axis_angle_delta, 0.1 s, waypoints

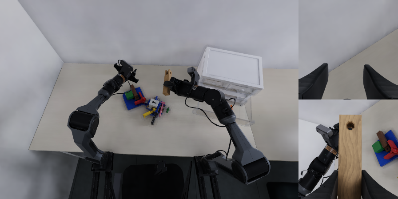R 298 -56 384, 51 72 -46, 1 -55 -84, 26. L 506 148 241, 85 -34 -40, -48 -82 -32, 43. Camera -93 13 992, 46 2 -89, 3 -100 -1

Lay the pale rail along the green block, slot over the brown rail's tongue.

right position: 0.0 1.4 -1.8; rotation: 0.49 0.86 0.14 7.8; gripper: 1.4
left position: -3.0 -1.4 0.4; rotation: 0.14 -0.29 -0.95 9.2; gripper: 4.4
